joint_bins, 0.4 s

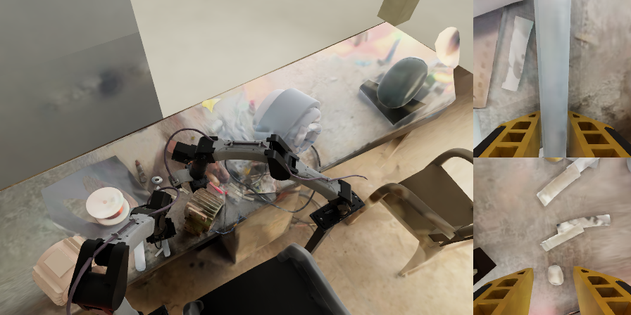R joints 48 151 138 -62 -7 -37, 366 31 32, 8 28 -96, 99 -9 6, 39. L joints -40 99 53 -35 -5 -28, 253 208 15, 19 -4 -98, -20 -98 0, 22. Camera -194 189 1037, 48 -31 -82, -52 -85 2

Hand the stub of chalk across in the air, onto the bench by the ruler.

128 128 129 126 129 129 71 127 128 128 129 128 128 91
